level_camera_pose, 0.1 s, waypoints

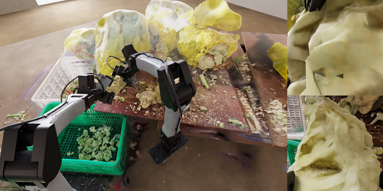R -136 550 543, -59 79 18, 79 61 -8, 87. L -196 568 482, 25 63 74, 87 18 -45, 85. Camera 1042, 0 78 62, 100 -1 0
R466638386441579518579561492087 L451642370525563574587518455085

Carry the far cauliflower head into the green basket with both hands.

R455635377443580517580559492047 L440638362529560575588515454044
